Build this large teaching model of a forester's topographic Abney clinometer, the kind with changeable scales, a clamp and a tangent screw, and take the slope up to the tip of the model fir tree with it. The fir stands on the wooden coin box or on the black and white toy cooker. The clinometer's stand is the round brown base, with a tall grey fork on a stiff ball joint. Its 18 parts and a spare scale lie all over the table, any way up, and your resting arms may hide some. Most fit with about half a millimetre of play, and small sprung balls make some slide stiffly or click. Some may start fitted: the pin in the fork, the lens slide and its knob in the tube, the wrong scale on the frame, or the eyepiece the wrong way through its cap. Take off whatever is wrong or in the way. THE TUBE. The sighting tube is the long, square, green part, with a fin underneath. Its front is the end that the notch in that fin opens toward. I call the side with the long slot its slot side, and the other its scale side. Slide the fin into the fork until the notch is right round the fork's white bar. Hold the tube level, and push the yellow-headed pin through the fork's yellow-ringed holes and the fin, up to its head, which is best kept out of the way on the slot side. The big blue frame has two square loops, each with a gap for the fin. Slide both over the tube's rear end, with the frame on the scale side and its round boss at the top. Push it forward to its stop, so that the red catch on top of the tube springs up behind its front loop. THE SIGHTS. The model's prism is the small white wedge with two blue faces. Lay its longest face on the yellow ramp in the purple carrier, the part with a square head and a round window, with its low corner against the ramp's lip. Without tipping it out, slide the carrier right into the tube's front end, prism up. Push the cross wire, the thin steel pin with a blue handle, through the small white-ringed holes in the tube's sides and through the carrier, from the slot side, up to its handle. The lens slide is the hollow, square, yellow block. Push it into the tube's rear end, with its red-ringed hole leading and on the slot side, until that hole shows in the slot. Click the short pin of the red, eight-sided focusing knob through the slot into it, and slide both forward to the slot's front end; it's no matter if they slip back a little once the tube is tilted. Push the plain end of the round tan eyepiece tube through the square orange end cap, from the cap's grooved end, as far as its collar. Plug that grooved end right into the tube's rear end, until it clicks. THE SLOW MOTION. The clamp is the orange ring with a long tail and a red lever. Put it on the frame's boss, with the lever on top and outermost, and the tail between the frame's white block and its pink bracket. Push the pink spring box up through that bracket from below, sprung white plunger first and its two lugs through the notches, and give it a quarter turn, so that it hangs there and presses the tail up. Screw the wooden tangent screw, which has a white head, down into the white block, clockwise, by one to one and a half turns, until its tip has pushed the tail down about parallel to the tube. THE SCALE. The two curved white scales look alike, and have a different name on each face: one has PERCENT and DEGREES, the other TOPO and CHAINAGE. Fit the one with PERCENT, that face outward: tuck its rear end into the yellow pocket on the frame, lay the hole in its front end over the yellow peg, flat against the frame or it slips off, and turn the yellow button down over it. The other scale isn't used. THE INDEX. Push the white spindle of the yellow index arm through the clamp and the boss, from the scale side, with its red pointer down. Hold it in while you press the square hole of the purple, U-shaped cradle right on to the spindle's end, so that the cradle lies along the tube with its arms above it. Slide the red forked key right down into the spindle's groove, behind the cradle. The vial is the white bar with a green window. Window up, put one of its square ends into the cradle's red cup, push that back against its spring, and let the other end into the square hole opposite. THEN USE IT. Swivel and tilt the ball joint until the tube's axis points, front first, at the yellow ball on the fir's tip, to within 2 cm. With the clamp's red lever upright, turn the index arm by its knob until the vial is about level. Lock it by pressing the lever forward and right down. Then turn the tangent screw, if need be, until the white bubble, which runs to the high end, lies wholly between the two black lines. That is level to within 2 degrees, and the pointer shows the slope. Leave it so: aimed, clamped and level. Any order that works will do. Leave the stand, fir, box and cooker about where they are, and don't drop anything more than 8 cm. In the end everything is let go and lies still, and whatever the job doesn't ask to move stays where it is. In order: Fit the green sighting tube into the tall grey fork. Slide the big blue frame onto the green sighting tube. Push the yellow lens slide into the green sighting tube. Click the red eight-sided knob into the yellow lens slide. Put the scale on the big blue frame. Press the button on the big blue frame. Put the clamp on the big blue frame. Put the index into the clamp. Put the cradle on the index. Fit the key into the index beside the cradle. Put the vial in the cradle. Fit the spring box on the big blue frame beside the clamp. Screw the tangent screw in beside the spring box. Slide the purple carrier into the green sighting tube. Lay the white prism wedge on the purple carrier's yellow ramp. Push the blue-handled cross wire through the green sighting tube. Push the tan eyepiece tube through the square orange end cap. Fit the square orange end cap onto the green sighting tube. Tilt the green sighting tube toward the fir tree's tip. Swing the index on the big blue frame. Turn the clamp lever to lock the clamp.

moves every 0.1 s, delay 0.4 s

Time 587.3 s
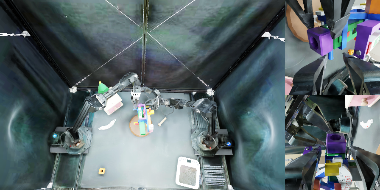C564 R504770361401498485499600498052 L492766356505571429511429430027

R508502497 L494496513
R505502497 L495497511
R503502497 L495499510
R503502497 L495500509
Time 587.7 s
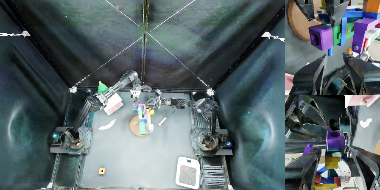C564 R507770361401498485499600498052 L492764358505571429511429430027

R502502496 L495500509
R502501498 L494500509
R501501499 L495500508
L497500505
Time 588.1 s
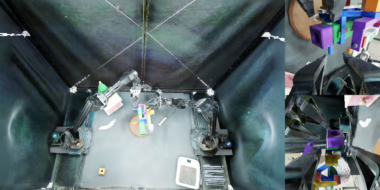C564 R508770361401498485499600498052 L492764358505571429511429430027

hold
hold
hold
R505500508501505497481
